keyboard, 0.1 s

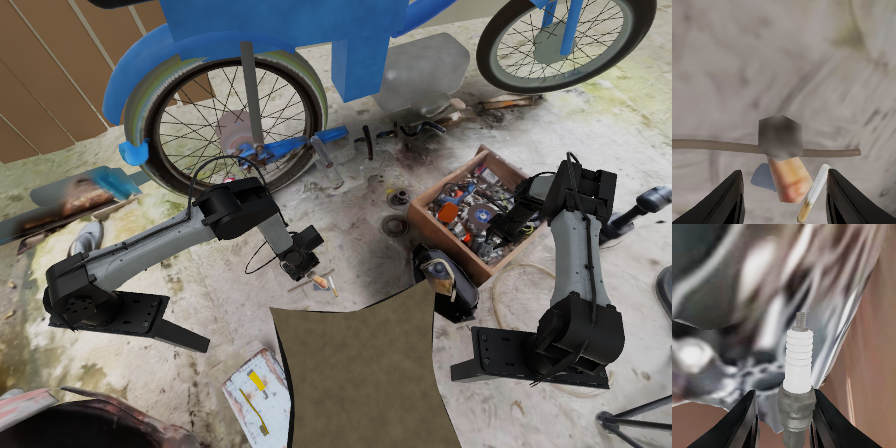R 486 919 446, -20 97 -16, 63 0 -78, 30. L -127 964 379, 16 98 10, 77 -18 62, 47. Camera 1030, -3 87 50, 100 3 0

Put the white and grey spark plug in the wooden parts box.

R> d2 r4 w3 x1 L> f7
